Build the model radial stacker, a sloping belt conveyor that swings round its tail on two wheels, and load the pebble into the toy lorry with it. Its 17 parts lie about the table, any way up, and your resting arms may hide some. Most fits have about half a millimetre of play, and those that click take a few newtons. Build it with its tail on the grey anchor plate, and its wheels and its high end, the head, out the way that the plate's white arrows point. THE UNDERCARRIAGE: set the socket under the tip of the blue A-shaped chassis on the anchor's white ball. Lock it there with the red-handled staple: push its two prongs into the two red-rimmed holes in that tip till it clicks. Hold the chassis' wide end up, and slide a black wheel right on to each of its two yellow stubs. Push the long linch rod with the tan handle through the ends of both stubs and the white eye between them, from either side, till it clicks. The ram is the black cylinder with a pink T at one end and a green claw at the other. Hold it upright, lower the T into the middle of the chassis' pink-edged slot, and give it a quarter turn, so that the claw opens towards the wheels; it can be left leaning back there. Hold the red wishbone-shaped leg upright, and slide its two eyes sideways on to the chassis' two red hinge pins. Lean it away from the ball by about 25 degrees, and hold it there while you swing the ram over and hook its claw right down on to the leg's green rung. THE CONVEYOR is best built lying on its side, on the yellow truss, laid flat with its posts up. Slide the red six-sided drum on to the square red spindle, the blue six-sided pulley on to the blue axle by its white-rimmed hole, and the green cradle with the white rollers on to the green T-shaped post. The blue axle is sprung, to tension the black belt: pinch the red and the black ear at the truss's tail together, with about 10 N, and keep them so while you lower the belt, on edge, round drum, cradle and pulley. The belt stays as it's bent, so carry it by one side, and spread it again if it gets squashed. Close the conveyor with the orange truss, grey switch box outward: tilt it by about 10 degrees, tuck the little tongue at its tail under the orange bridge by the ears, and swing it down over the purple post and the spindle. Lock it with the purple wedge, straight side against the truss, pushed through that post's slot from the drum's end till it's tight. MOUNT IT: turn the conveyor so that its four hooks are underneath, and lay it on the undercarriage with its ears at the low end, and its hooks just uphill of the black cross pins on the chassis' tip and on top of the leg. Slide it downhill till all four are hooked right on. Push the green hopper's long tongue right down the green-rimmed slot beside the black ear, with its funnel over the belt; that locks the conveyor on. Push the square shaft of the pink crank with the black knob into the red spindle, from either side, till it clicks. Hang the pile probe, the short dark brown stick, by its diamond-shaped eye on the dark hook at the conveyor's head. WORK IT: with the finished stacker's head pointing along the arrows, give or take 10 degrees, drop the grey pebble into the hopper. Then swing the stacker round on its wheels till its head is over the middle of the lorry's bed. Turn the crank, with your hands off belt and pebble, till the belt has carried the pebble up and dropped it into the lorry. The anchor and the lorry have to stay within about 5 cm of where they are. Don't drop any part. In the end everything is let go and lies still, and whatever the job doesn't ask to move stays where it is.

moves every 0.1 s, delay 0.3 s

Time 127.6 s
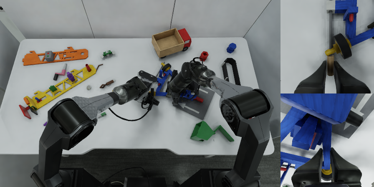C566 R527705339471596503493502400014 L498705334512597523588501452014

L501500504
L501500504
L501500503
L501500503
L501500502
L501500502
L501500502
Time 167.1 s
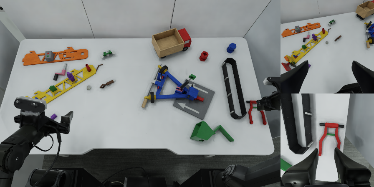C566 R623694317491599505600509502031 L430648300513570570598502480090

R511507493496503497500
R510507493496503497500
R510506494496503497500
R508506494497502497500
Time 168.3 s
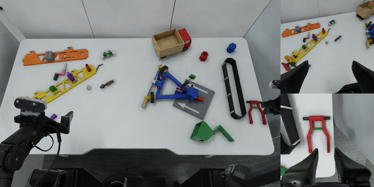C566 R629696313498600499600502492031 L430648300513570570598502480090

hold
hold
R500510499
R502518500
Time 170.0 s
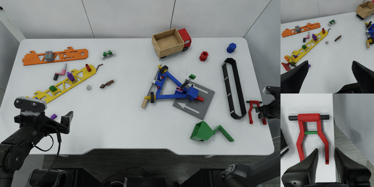C566 R630708313498600498600502492031 L430648300513570570598502480090

R500501500500500500492
hold
hold
hold
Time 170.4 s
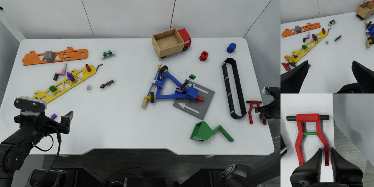C566 R630709313498600498600502492016 L430648300513570570598502480090

R499500499499500500484
R500500499499500500484
R499500500500500500494
R499500500500500500494
R499500500500500500494
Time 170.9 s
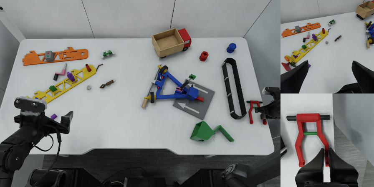C566 R630710313498600498600502492007 L430648300513570570598502480090

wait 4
R500486499
R500473499
R505462505504500496494
R510456512509500491494
R515454520514500486494
R515455524517500483494
R510455528520498482494
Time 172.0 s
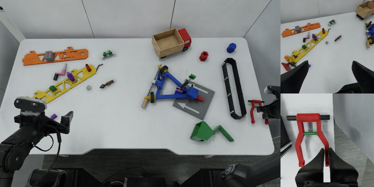C566 R630704312499600498600501492007 L430648300513570570598502480090

R505456529521497482494
R499455529521496484494
R494455530522495484494
R495466522516496489494
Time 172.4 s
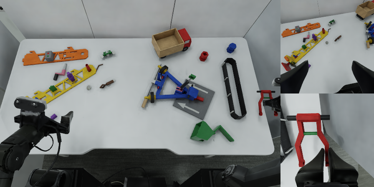C566 R634691318515598515599486491007 L430648300513570570598502480090

R490467522516495490494
R486465523517494490494
R487469520515494491494
R484467521516493492494
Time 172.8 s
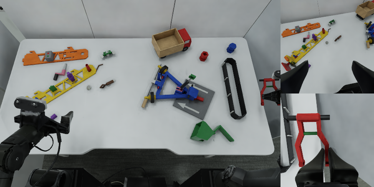C566 R632681325528590533596473491007 L430648300513570570598502480090

R480466522518492492494
R481469519516493493494
R477468519517493494494
R473467519518491494494
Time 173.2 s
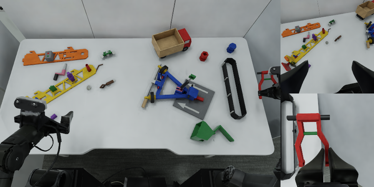C566 R627674331532582547594467493007 L430648300513570570598502480090

R474469517516492495494
R471469517517491495494
R467469516517490496494
R469471515516490497494
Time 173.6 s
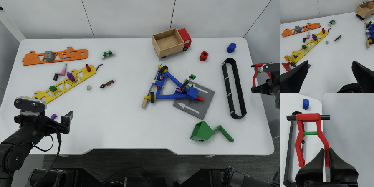C566 R619668336532572562593462496007 L430648300513570570598502480090

R466471514517489498494
R463471512517488499494
R465472511516489499494
R463473509516488500494
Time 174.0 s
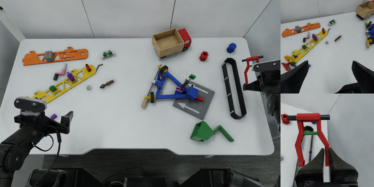C566 R609662340527561574592460500007 L430648300513570570598502480090

R460473508516487501494
R461475507515488501494
R459475505515487502494
R457476504515486502494
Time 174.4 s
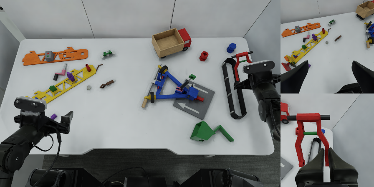C566 R598657343517550585591459505007 L430648300513570570598502480090

R460477503514487503494
R460478501513487504494 L510493509499504500460
R460479500512487504494 L520485517499507499460
R458480499512487505494 L527478523499510499460
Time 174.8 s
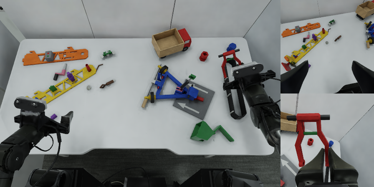C566 R585653344503539592591461514007 L430648300513570570598502480090

R470483499510490503494 L519483517499507499476
R471484498509490504494 L521485517499507499488
R467485497508489505494 L526486519499509499500
R460486497509487506494 L533484522498511498500
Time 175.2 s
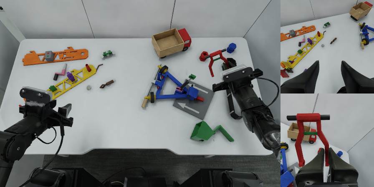C566 R572651344489531595590463523007 L436644305519571568596501472040

R471487498507490505494 L524488515499508499500
R471490498506490505494 L526489514499508499500
R468494498505488506494 L530489516499509499500
R461496497505486507494 L536488519498511499500
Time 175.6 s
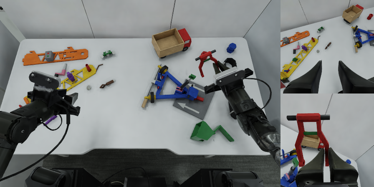C566 R562648343477523594589465531007 L443639312525572564593500464033

R471495498505490506494 L527491513499508499500
R471496498504490506494 L529493511499508499500
R468498499503489507494 L533495512498509499500
R462501499502486508494 L539492515498511499500
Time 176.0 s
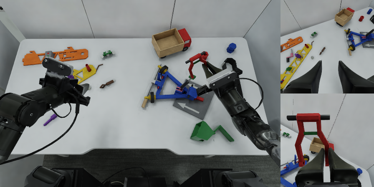C566 R553648342464518592586469540007 L452636318532573561589498455033

R472499500502490506494 L529495510498508499500
R472502503501490507494 L530497508498508499500
R470505506500489508494 L534498507498509499500
R464508509500487509494 L542498509498511499500
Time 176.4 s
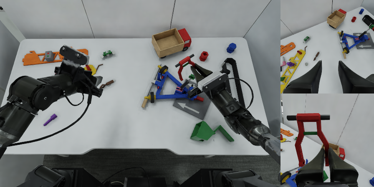C566 R543650341452515587583475550007 L463634324538574556585496447033

R473502507501490507494 L531499505498508500500
R485495505503495504494 L531500504498508500500
R494490504503498503494 L535501503498509500500
R496489504504499502494 L542502504498510499500
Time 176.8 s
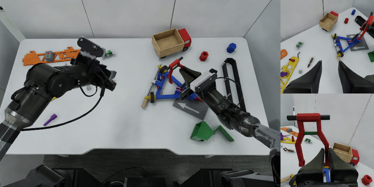C566 R534656342442515580578483560007 L473634328543574551580494440033

R497490504503499502494 L531502501498508500500
R497490504503500501494 L531503500498508500500
R498492503 L536503499498508500500
R499495501 L540504499498509499500
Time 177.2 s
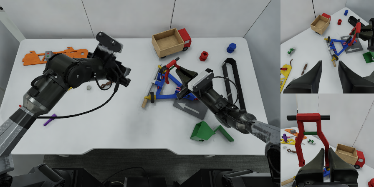C566 R532656343439513578577485562007 L484635331548575546575493434033

R500497501 L531504497498507499500
R501498501 L526504496498507500500
R501498501 L523502496499506500500
L522502495499506500500
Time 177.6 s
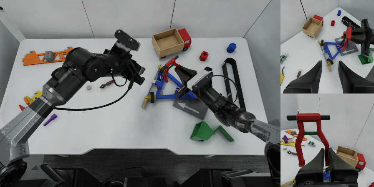C566 R531655343438512578576484563007 L496636333552575541569491428033

L519503494499505500500
L516502494499504500500
L513501495499504500500
L512500495499504500500
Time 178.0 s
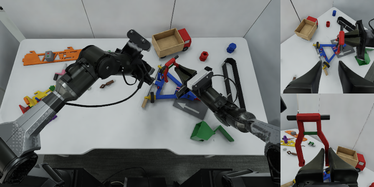C566 R531654343438511578576484563007 L503638333554575537565490425033

L511500495499503500500
L510501494499503500500
L510501494499503500500
L507500495
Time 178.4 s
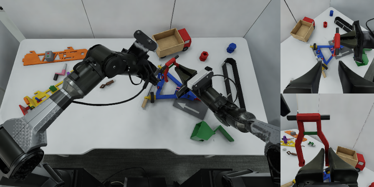C566 R531654344439511578577484562007 L507639333555575535563490423033

L505499495
L502498495
L502498495
L502498495
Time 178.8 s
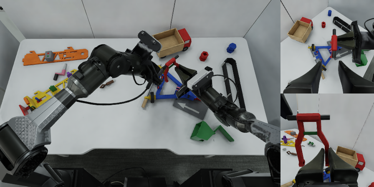C566 R531654344439511578577484562007 L509640333556576534562489422033

L502498495
L501499495
L500499496
L500499498
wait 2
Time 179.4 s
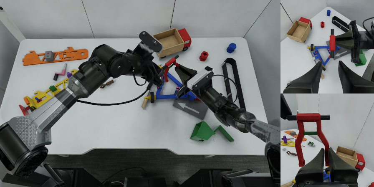C566 R531654344439511578577484562007 L510639332556576533561489422033

hold
L506505502
L511510505500501499500
L512510505
L512512508
L512511508
L511510509
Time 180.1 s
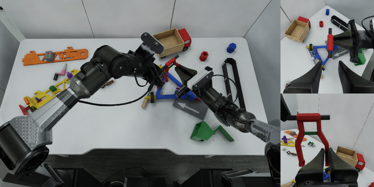C566 R531654344439511578577484562007 L511641332556576532560488421033

L509508508
L508507507
L508506507
L508506507
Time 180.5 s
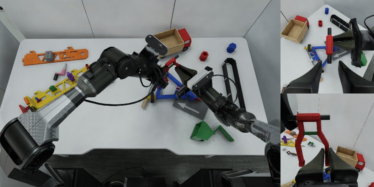C566 R531654344439511578577484562007 L514644333556577531560488421033

L507505506
L506504506
L506504506
L505503506501500499484
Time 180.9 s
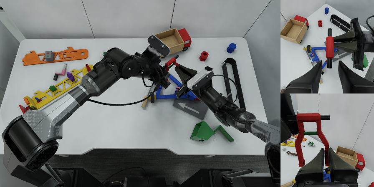C566 R531654344439511578577484562007 L515646334557576531560488421033

L504502505501500499484
L503501504501499499491
L502501504
L502500504
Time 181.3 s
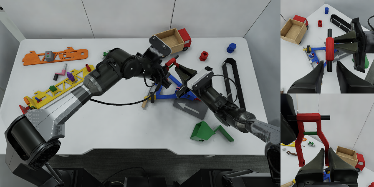C566 R531654344439511578577484562007 L516648335557576531559488420022

L502501504
L501501503500500500483
L501501502500500500483
L501501500500500500494
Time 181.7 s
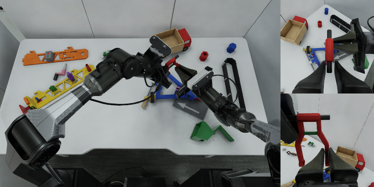C566 R531654344439511578577484562007 L517647335557576531559488420017

L501501500500500500494
L501501500499500500494
hold
hold
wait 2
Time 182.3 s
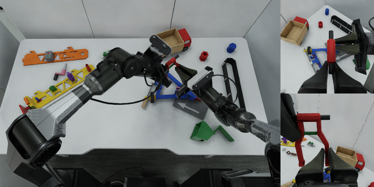C566 R531654344439511579577484562007 L517647336557576532559489420007

R499500499501499500514
R499500499501499500514
R499500499501499500511
L499498499
L498497500
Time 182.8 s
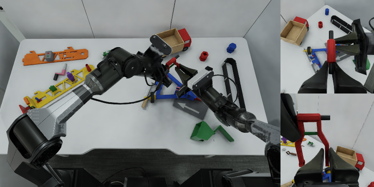C566 R531654344439511579577484562014 L517648336557576531559488420007

R500502500 L498497500
R500502500 L498498500
R500502500 L499498500
R501502500 L499498500
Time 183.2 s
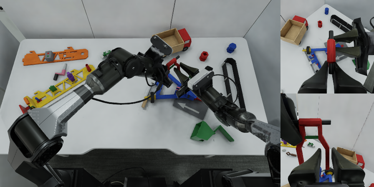C566 R531653344439510578577484562020 L517648336557576531560488421007

R501502500 L499498500
R500502500 L499498500
L499498500
L499498500
R501502501
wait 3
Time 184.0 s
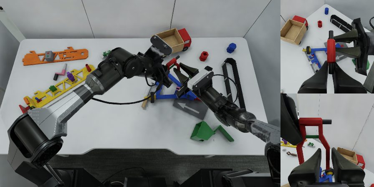C566 R531653344438510578576484562020 L517648336557576531559488421008

hold
R508499490
R516498479
R522497472499501500500
R524494471
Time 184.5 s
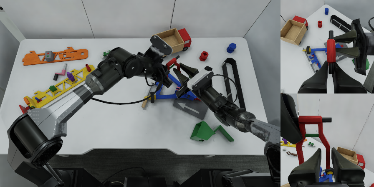C566 R531654343438511578576484562020 L517648335557576531559488421008

R526493486500506495540
R528493500501511490540
R533493508499516486540
R538493510498519485536
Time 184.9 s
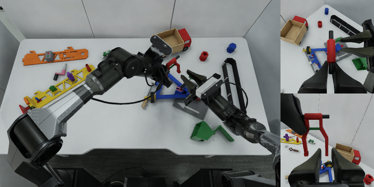C566 R538654336440512579577483562027 L517648335557576531559488421008

R542490509497521485524 L499513505498494504494
R543489506496521486509 L498525511496489508494
R544489498493520488500 L497535515495484510494
R543489492491519489500 L497542516495482512494
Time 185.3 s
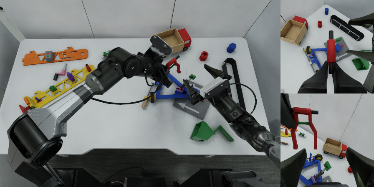C566 R547652337454521586582472551085 L517648336557576531560488421008

R541490482488518491500 L496542516496481512494
R539492475486518492500 L496539517497480511494
R527494480490513495500 L497528512498486507494
R520496474489509496500 L497524511500487506494
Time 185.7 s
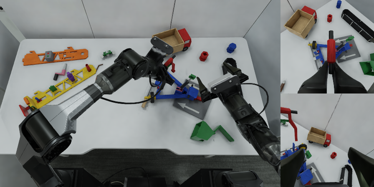C566 R560650336477533591585462536090 L516656340543582537573492433008

R517497467487507497500 L498523511501487506494
R514497467487505498500 L499522511502487506494
R507500462486502501500 L499517506501492505494
R501501458486500502500 L500512502500496503494
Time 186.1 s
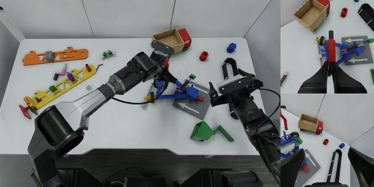C566 R570649328493546588587459528090 L515664344529586543584498446008

R500500456486500502500 L501508500
R497501455485498503500 L502506499
R493501454486495503500 L501507499
R489501453487493503500 L501507499
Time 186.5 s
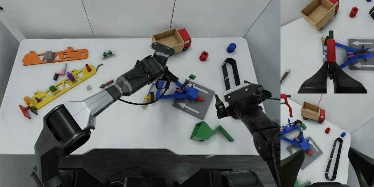C566 R572649316496559580587463532090 L514667346522586546589502454008

R481493475496493509460 L501506499
R473484496505495514460 L501505499
R463480511510494518460 L500503499
R459479516511494521474
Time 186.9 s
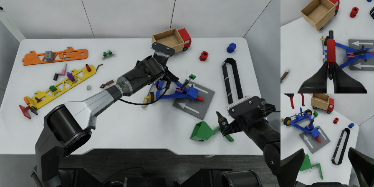C566 R570649303491570571586470541083 L514668346522586546589502455008

R471487512507496516486
R468495510504494516500
R463498509503493517500
R468499506502494514500
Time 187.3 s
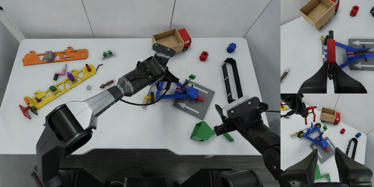C566 R560643305475560576587481544032 L514669346521586546589502454008

R465501505500494515500
R462504504498494516500
R464506503498494515500
R463509502496496515500
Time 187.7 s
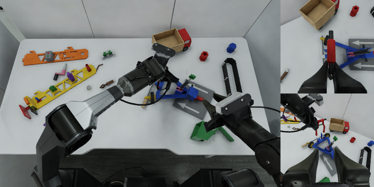C566 R550642308461551576586492550030 L514669346521586546589502454008

R462513500495496514500
R460515499493496514500
R462520498492498512500
R464523497491499511500
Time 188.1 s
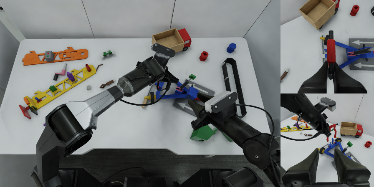C566 R538645309448546572583506556030 L514669345521586546589503454008

R466525496491501509500
R469529496491503507500
R472532496491505504500
R475534496492506502500
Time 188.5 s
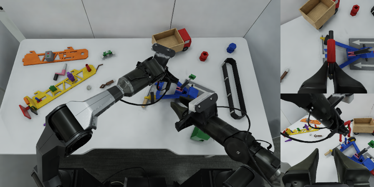C566 R525651309440545566579520558030 L514669345521586546589503454008

R480537498493508498500
R483539499495510496500
R485538500496511495500
R489539505498514493500
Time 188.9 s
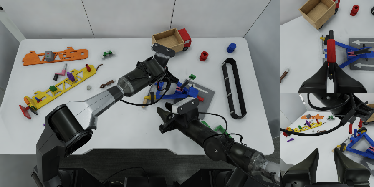C566 R515663308441549564580528553030 L514669345521586546589503454008

R490538509500516491500
R493525508501513494500
R495522512503514494500
R496524516504516493500
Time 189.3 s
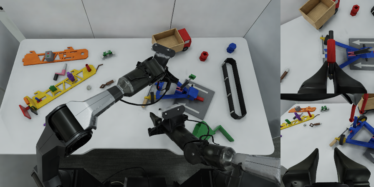C566 R511677308454556568588522541030 L514669345521586546589503454008

R497525521505518492500
R499522521506518494500
R500516519505515495500
R501512516504512497500
